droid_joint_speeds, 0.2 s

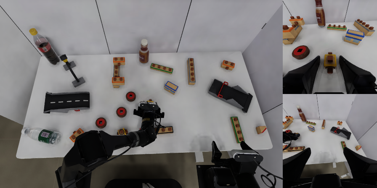R joints -2 -1 -29 -2 64 -1, 103 -313 182, 87 -5 -50, -4 -100 3, 100. L joints -64 119 -64 -86 -49 47, 335 -37 30, 86 -12 -50, -14 -99 0, 55. Camera 2 13 852, 43 -1 -90, -2 -100 0

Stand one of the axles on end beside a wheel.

[0.00, 0.00, 0.00, 0.00, 0.00, 0.00, 0.00, -0.01, 0.01, -0.02, -0.04, -0.01, 0.05, 0.80]
